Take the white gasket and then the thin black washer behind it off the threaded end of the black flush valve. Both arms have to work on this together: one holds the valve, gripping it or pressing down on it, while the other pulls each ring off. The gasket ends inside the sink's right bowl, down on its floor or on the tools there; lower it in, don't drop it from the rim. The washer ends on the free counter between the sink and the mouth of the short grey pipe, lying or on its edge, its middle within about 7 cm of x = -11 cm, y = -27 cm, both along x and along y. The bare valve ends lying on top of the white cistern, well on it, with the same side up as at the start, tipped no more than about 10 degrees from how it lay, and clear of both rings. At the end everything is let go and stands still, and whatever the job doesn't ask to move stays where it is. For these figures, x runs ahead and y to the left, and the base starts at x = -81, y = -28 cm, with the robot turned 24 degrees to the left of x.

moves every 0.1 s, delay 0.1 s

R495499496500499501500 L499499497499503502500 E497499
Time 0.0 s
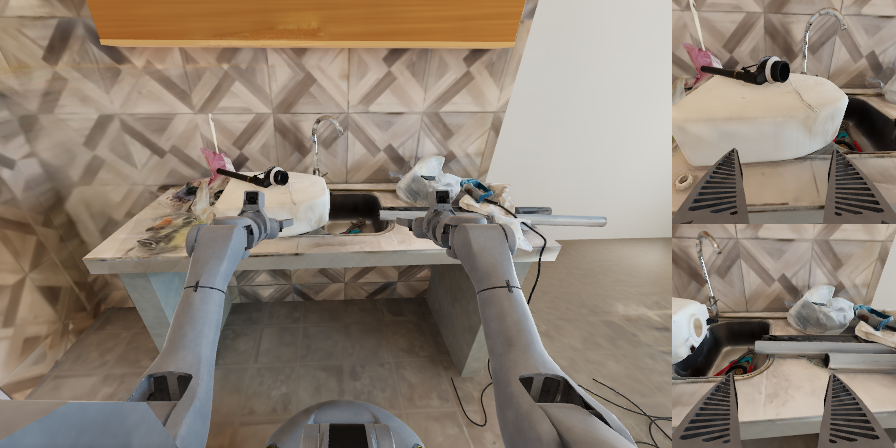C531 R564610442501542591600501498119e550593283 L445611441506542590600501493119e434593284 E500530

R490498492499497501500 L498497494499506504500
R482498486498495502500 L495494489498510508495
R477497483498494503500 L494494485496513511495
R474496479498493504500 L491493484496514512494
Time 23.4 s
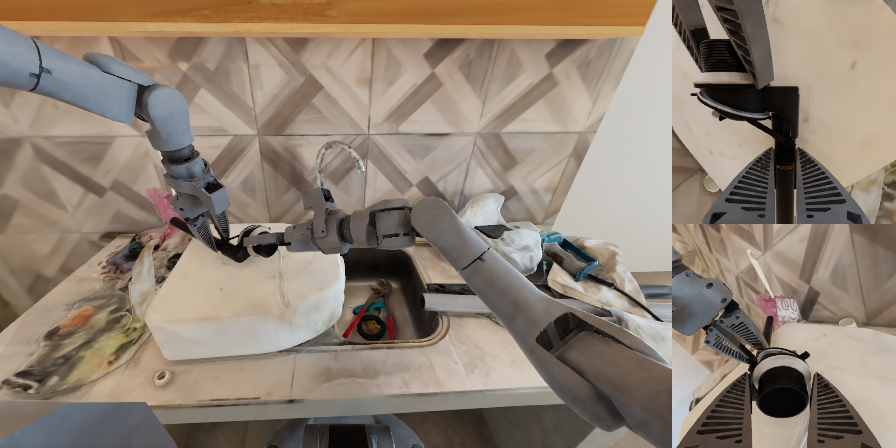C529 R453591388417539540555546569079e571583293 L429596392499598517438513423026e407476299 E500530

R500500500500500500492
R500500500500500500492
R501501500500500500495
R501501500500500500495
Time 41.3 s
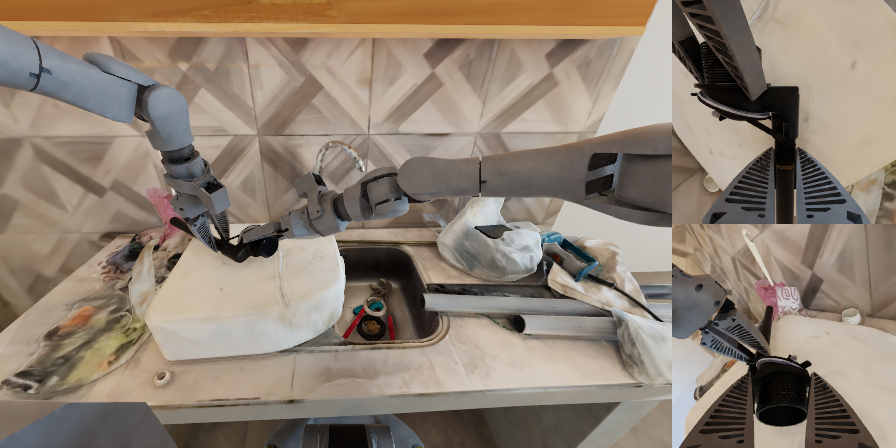C529 R451590390419550531555547569074e594534318 L429596392499598517438513423026e407476299 E500530

R510500495
R513500493
R513500493
R513500493
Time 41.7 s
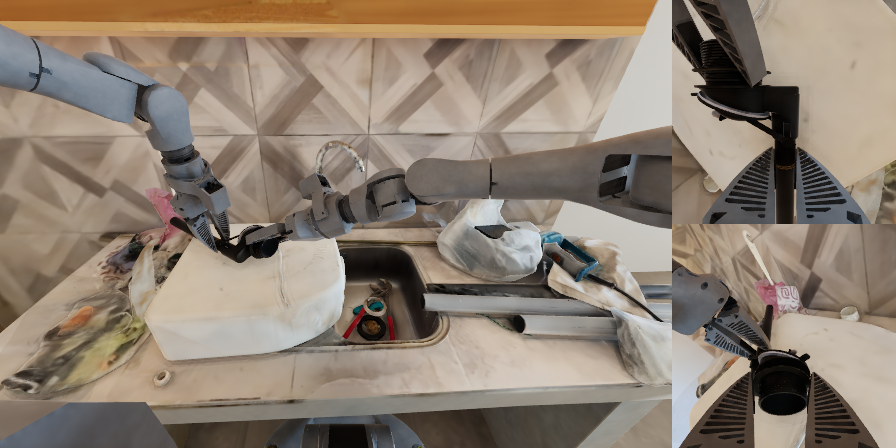C529 R454590388419550531555547569073e597534316 L429596392499598517438513423026e407476299 E500530

R513500493
R513499494
R513499494
R509499496e508504494
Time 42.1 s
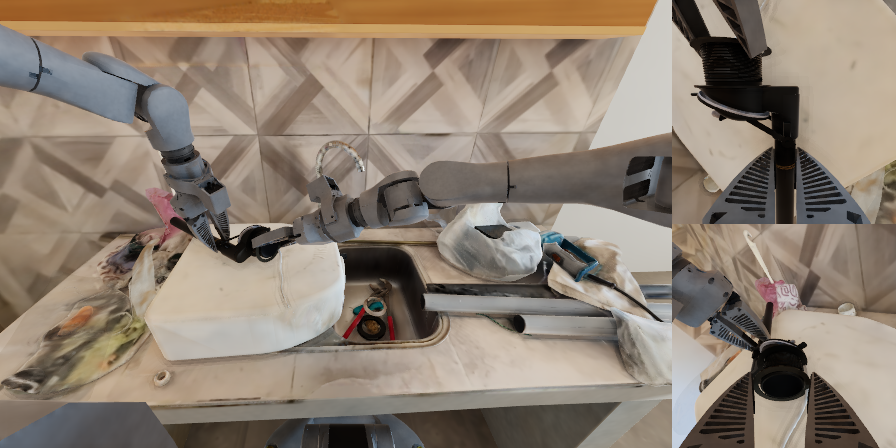C529 R459590384419550531555547569073e602534313 L429596392499598517438513423026e407476299 E500530

R508499498e506504495
R508502495
R508503495
R508503496
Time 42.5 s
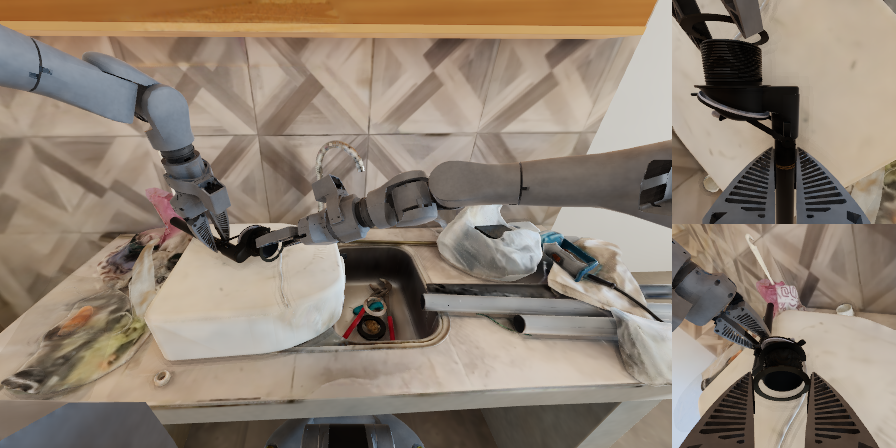C529 R461588383419549532555547569073e605535311 L429596392499598517438513423026e407476299 E500530

R508503496
R507503496
R505503497
R504503498
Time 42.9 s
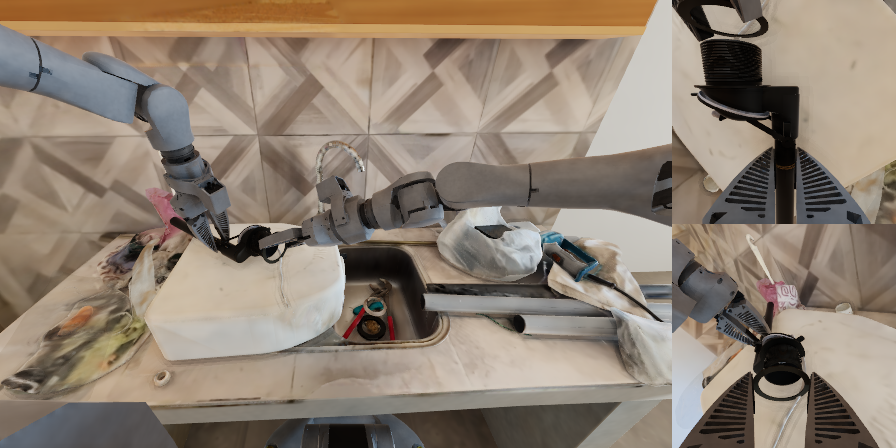C529 R463588382419549532555547569073e606535310 L429596392499598517438513423026e407476299 E500530

R503503499
R502502500
R502502500
R502503500
R501502500
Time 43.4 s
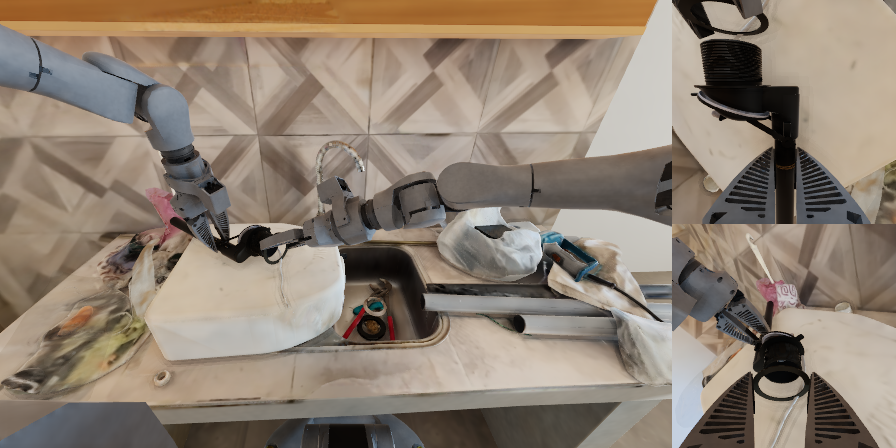C529 R464589381419549532555547569073e607535309 L429596392499598517438513423026e407476299 E500530

hold
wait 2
R510488497500501498500
R519477494499502497500
R514479497
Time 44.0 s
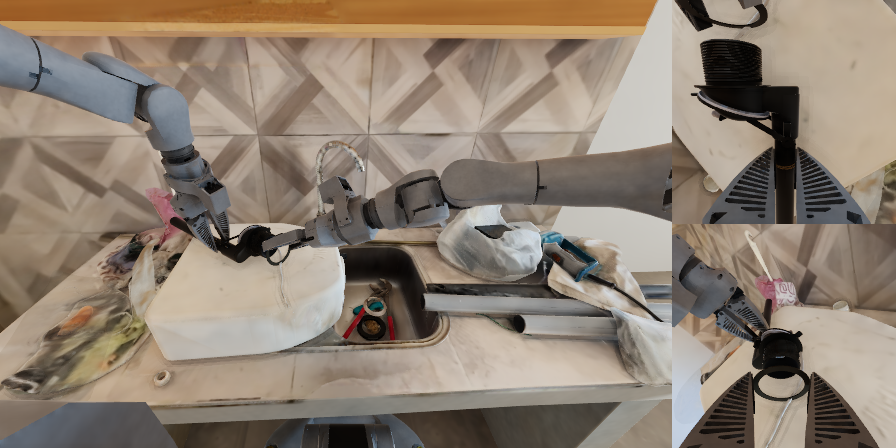C529 R467587380420552532557546568073e608533309 L429596392499598517438513423026e407476299 E500530

R521491500499504496500
R531500499497508492500
R532499499498508491500
R532500498498508491500 L500502500
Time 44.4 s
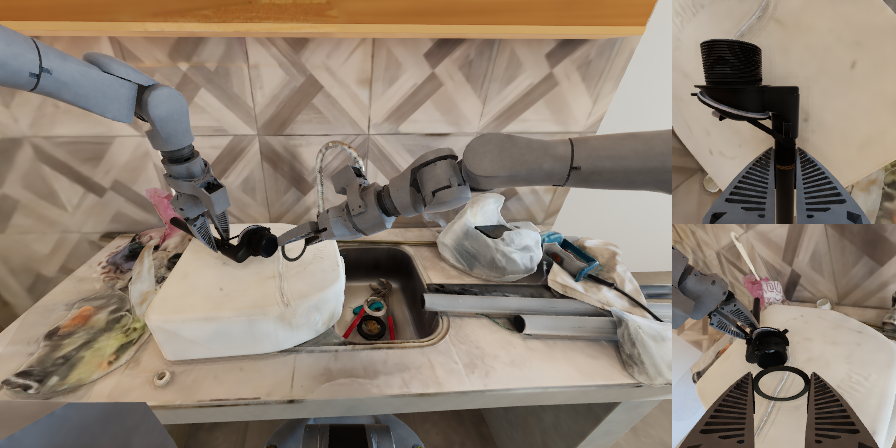C529 R477585379428559536566542562073e613528306 L429596392499598517438513423026e407476299 E500530

R535503498497509490500 L500504500
R530503499497507492500e506496495 L501504500
R530502499498507492500e504497496 L500505500
R534506497497509490500 L500506500
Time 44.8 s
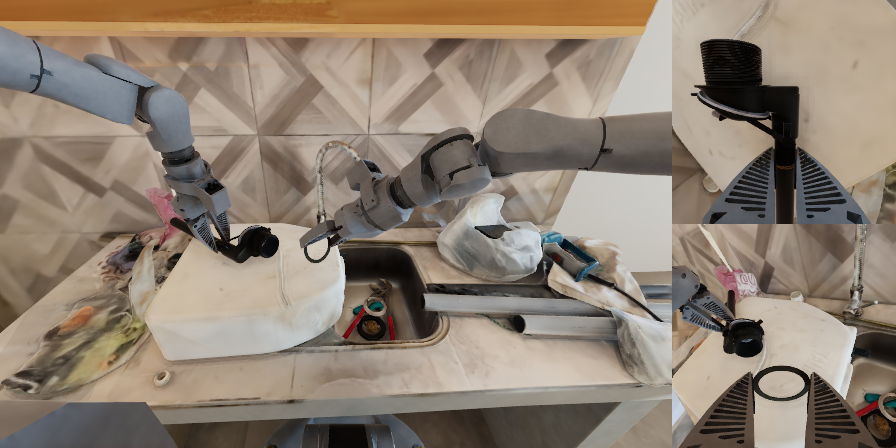C529 R490586379441569542577534553073e616524303 L430597392499598518438513422026e407476299 E500530

R529504497497508491500 L500506500
R529502498497507492500 L499504500
R534504497496508491500 L499502500
R532504497497508491500
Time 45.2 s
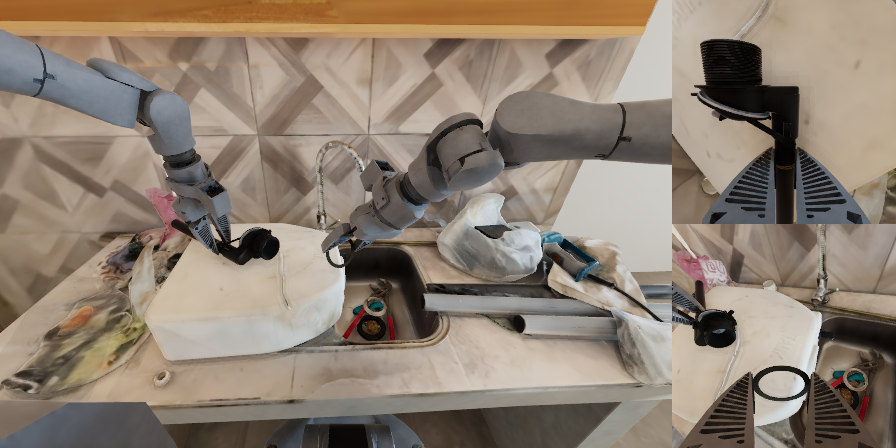C529 R504589378456578544587526542073e617522302 L430598392499598517438513422026e407477300 E500530

R531503497497507492500 L499501500500500501527
R533504496496507492500 L499501500500500501527
R536505495496507491500 L500501499500500500525
R522502497497504495500 L500501499500500500506
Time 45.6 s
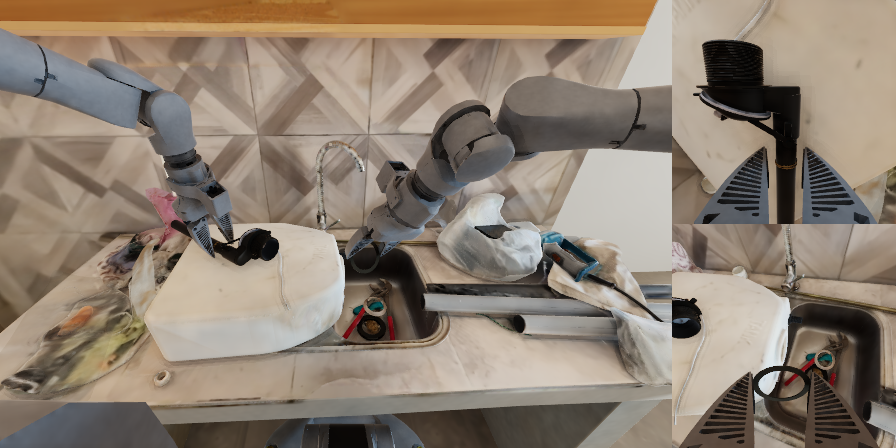C529 R518592376471585544594516532073e618518301 L430598392498598518438513422048e407477300 E500530

R521502496497504496500e503483495
R530505495496505494500e504480493
R533497499497505494500
R521498500498503497500
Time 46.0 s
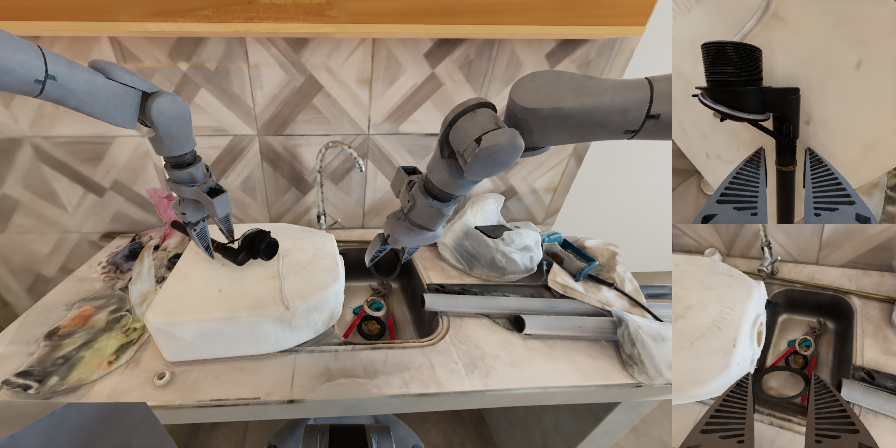C529 R529595374481589541596509526073e619514299 L430599392498598517438513422051e407477300 E500530

R522503496496503497500 L500493499
R530506492494504496500e505485492 L500486498
R535506491494504495500e506483490 L500481497
R519495500498502498500 L501487497
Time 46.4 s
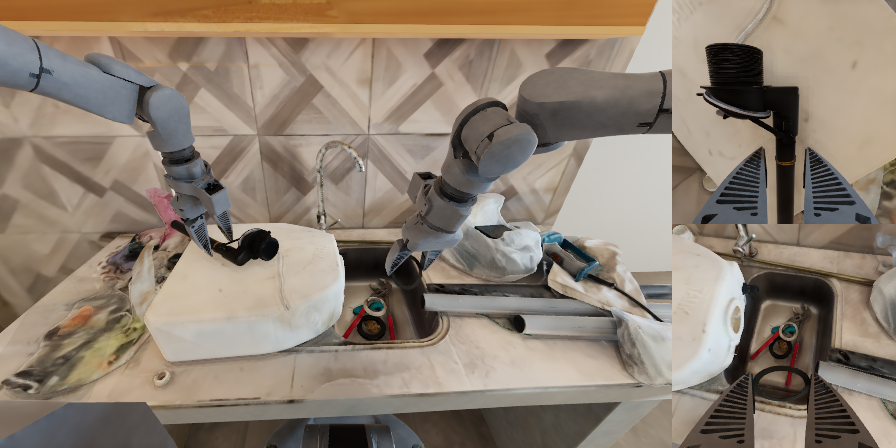C529 R541598370489593535598504521073e621511297 L429595392498598518438512422051e407476298 E500530

R520500497497502499500 L502487497
R529506490494502498500 L502484495
R534508488493502497500e506488488 L502480495
R521504493496501498500e502483492 L502486497
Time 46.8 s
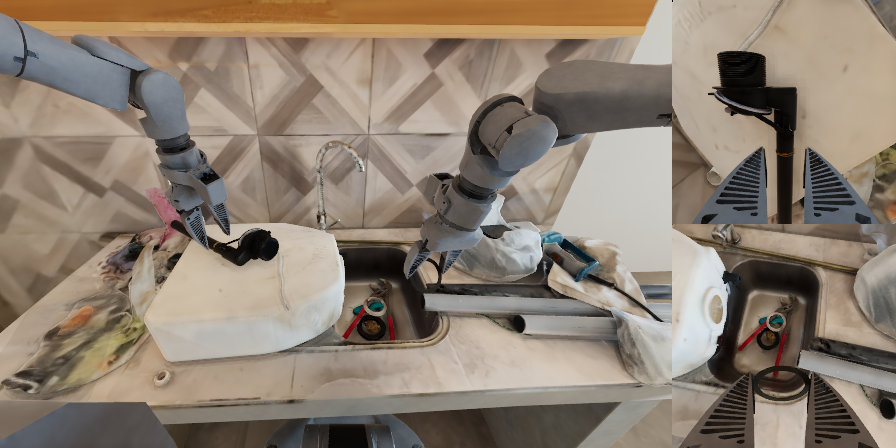C529 R552601367493596529598502519073e623509293 L429590390497598518438512422051e406473296 E500530

R518496498497500500500 L502486497
R525502492495500500500 L502483495e505489494
R532507487493501499500 L503479495e506487493
R520504492495501500500e501488494 L503483500
